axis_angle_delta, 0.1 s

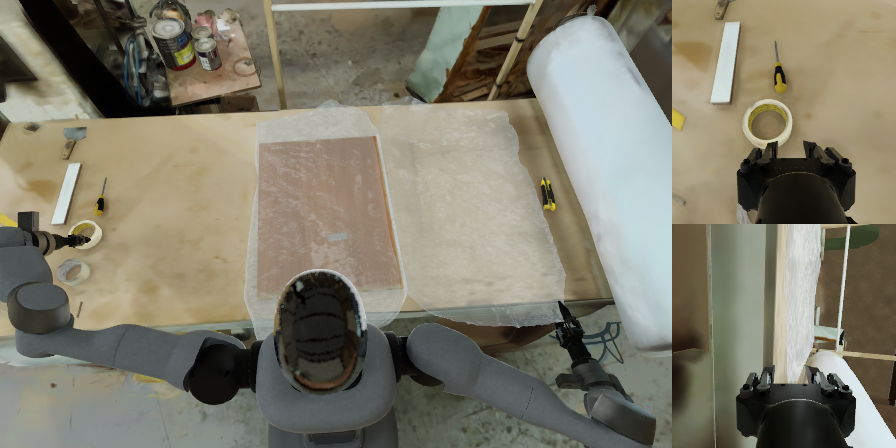R 169 -722 38, 97 -4 -25, 25 4 97, 46. L 481 781 83, 50 0 -86, 0 -100 0, 39. Camera -144 -11 1209, 49 -3 -87, -6 -100 0

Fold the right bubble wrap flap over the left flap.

right position: 0.3 0.1 2.1; rotation: -0.90 -0.18 0.40 8.9; gripper: 4.5
left position: 0.0 0.0 0.0; rotation: 0.10 0.41 0.91 0.1; gripper: 4.0
